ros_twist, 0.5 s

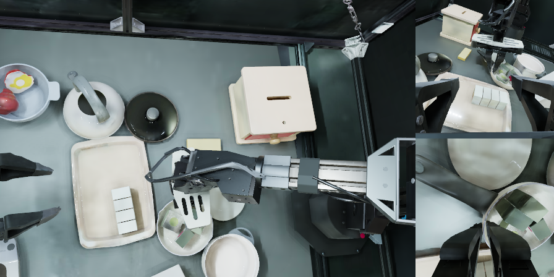R 36 -109 28, -16 -3 -99, -98 -12 17, 2. L 50 120 177, 14 -94 -30, -93 -23 28, 62. Camera 1 -1 774, 21 -22 -95, -5 -97 22

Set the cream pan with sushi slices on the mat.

right_twist: {linear: {x: 0.000, y: 0.000, z: 0.002}, angular: {x: 0.01, y: 0.00, z: 0.00}}
right_gripper: {position: 0.022}
left_twist: {linear: {x: 0.000, y: 0.000, z: 0.000}, angular: {x: 0.00, y: 0.00, z: 0.00}}
left_gripper: {position: 0.062}
